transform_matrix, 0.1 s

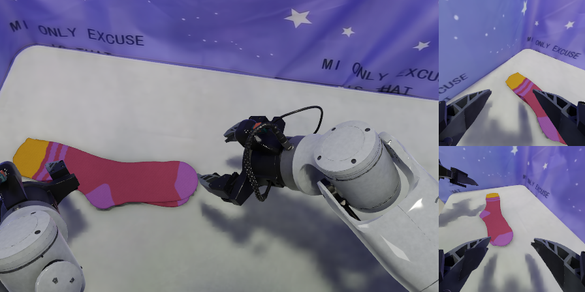R 441 15 107, 26 75 -61, 95 -32 1, 78. L 351 308 107, 60 52 -61, 66 -75 0, 78. Camera 101 -44 798, 46 8 -88, 17 -99 0
right matrix: 0.193 0.947 0.259 0.441 0.582 -0.323 0.746 0.015 0.790 0.007 -0.613 0.107; gripper: 0.078
left matrix: 0.459 0.656 0.599 0.351 0.401 -0.755 0.519 0.308 0.793 0.002 -0.610 0.107; gripper: 0.078

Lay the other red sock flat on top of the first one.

right matrix: 0.197 0.945 0.261 0.438 0.580 -0.327 0.746 0.008 0.790 0.004 -0.613 0.109; gripper: 0.079
left matrix: 0.476 0.635 0.608 0.345 0.388 -0.773 0.503 0.303 0.789 -0.004 -0.614 0.109; gripper: 0.079
